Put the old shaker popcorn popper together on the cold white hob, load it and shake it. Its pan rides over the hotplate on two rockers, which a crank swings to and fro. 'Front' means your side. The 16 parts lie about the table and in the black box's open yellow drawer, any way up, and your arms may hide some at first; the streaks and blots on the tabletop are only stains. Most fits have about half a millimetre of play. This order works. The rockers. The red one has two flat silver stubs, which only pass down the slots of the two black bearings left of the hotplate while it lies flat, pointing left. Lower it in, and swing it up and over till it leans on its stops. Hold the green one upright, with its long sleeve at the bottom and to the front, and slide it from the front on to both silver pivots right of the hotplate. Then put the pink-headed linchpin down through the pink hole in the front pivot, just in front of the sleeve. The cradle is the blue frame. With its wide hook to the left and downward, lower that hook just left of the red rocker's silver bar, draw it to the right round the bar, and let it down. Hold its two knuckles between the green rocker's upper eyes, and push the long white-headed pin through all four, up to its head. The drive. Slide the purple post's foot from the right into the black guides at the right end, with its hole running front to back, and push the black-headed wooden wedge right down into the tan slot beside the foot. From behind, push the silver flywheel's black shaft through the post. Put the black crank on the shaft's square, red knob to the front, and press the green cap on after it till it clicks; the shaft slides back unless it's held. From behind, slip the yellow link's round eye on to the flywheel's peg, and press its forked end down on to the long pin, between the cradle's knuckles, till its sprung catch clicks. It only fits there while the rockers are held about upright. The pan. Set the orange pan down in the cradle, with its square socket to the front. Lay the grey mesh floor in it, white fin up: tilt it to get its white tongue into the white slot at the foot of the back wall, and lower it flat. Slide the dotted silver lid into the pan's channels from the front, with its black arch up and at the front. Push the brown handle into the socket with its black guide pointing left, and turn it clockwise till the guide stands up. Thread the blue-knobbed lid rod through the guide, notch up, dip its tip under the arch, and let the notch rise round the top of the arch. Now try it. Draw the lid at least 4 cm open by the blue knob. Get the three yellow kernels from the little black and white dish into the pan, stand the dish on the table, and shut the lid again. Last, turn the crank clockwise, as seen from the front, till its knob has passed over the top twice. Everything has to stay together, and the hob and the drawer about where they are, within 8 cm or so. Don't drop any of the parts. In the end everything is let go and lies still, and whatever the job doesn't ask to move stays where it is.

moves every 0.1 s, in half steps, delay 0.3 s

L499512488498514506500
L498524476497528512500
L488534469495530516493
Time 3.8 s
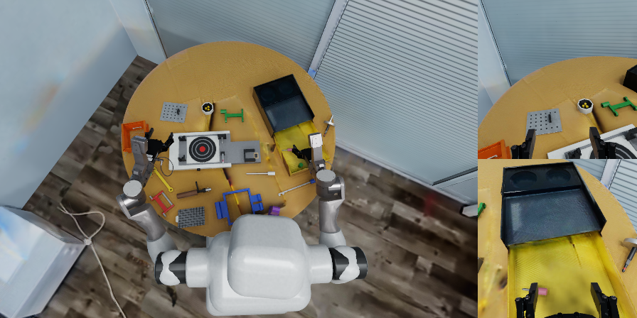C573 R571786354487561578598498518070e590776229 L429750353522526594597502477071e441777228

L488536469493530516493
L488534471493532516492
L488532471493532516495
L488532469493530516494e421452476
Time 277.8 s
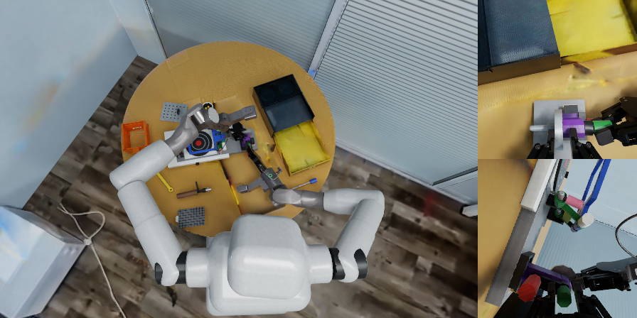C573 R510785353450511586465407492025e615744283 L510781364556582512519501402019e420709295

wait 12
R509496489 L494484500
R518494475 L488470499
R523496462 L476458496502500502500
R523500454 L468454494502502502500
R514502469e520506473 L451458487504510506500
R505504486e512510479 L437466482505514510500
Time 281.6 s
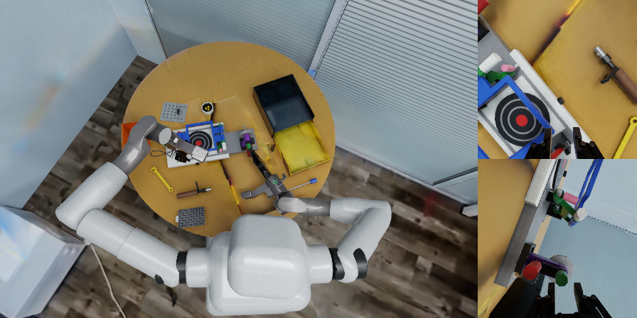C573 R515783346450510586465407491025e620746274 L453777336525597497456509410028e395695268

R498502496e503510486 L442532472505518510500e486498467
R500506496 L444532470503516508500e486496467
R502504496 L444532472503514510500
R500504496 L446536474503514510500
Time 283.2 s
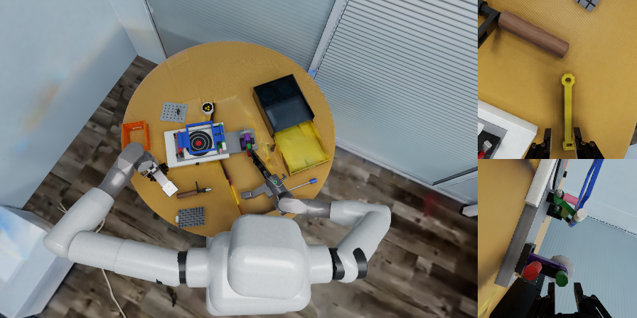C573 R515784346450510586465407491025e620749271 L420796320502600499426501433028e388700251

L494508498
L500504498
Le498510494
hold
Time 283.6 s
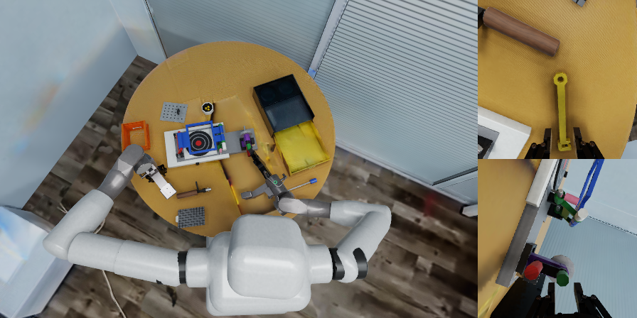C573 R515784346450511586464407491025e621748271 L418798319500600500424500435028e387701250

hold
hold
hold
hold
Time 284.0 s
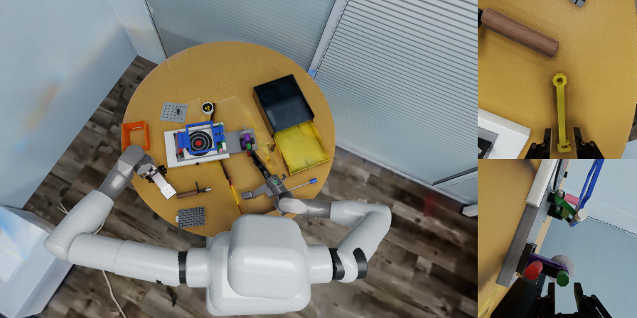C573 R515784346450511586465407491025e621748271 L418798319500600499424500435028e387702249

hold
L500518502
L498532502
L496528498
L496524498498498502495
L496524500500498502495
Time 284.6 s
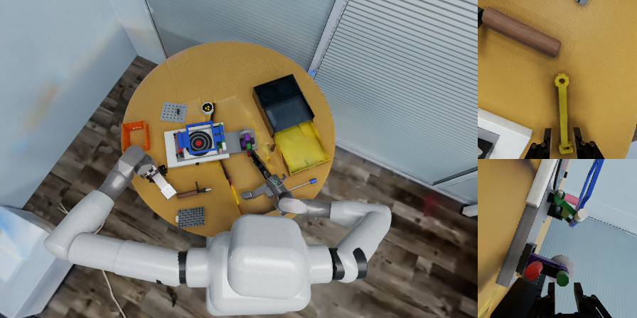C573 R515784346450511586465407491025e621748271 L418799319501600501424501435028e387702250

L496524498
L496516498
L498512500
L498514500
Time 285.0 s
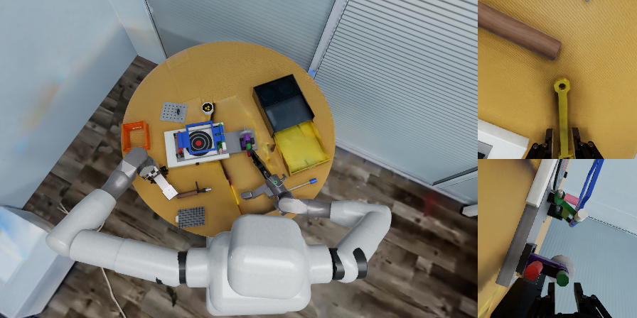C573 R515784346450511586465407491025e621748271 L418805319500600500425500434024e388702252

L496516498
L496514498498500500493
L496514500498500500493
L498508500500500502479
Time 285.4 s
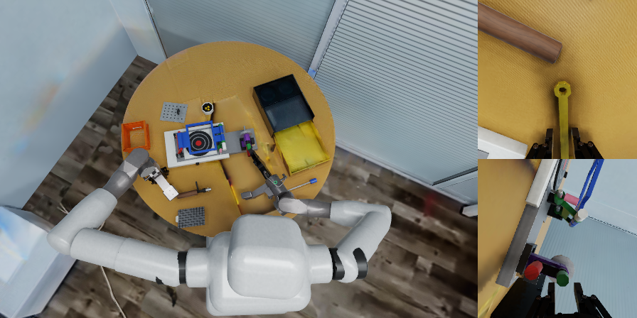C573 R515784346450511586465407491025e621748271 L418807320500600500425500434023e388703253

L498504498500500502482e498508498
L500502496498500500490
L498502496498500500490
L498502498500498500490
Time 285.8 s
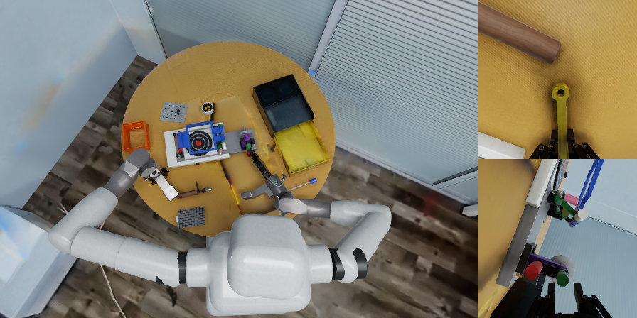C573 R515784346450511586465407491025e621748271 L418809320500600500424500434010e388703254

L498502498
hold
hold
hold
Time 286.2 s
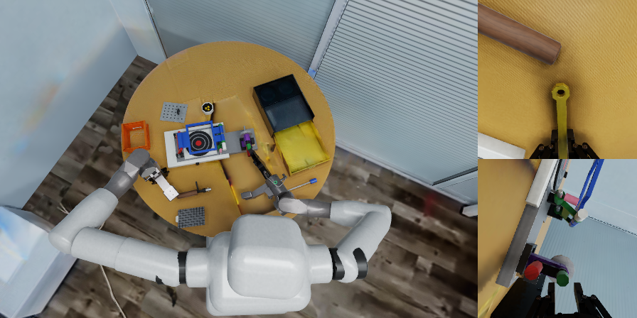C573 R515784346450511586465407491025e621748271 L418809319500600500425500434010e388704253

hold
R525488510 L498482498
R551478522 L498462498
R550478526 L502462506
R548478525 L503448510
R554474526 L504432506
R550476526 L503438510
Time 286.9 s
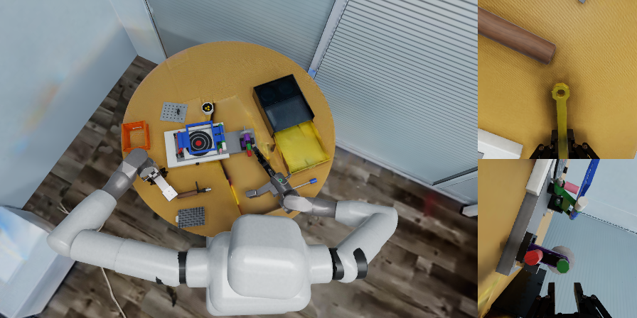C573 R520782348450511586465407492025e625745269 L417806318499600499425499434010e388703251

R548476523 L505440516506502500490
R548476523 L509432521508502503490
R552476528 L510432525510502503490
R552474526 L518440535514502505490
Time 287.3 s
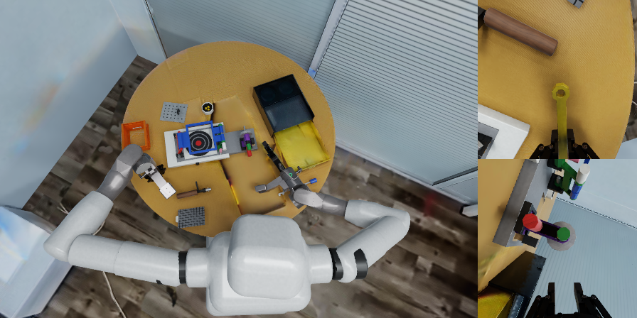C573 R530778352450511586465407492025e631739266 L417795319499600499425499434010e387702248

R556472528 L525444546518504507490
R550476526 L525452544518504507490
R529488516 L529464548520504507490
R510496507 L536470557524506508490
